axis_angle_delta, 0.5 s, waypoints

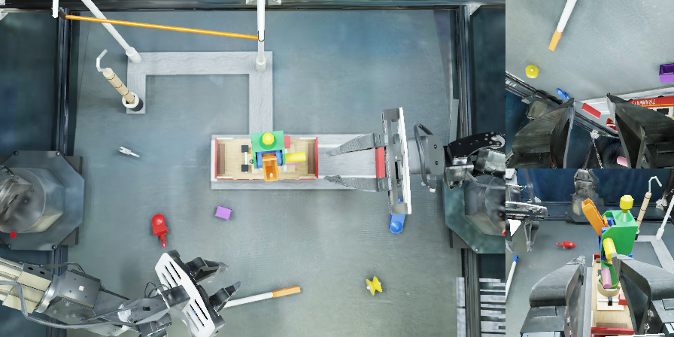R 52 -101 248, -7 98 -19, 100 8 4, 26. L -134 57 124, 10 -61 -79, 69 61 -38, 29. Camera -3 4 857, 8 2 -100, 1 -100 -2

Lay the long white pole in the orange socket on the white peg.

right position: 0.2 0.0 -0.4; rotation: -0.81 0.52 -0.25 0.9; gripper: 2.6
left position: -7.3 -0.7 -7.1; rotation: 0.31 -0.55 -0.78 36.2; gripper: 3.0
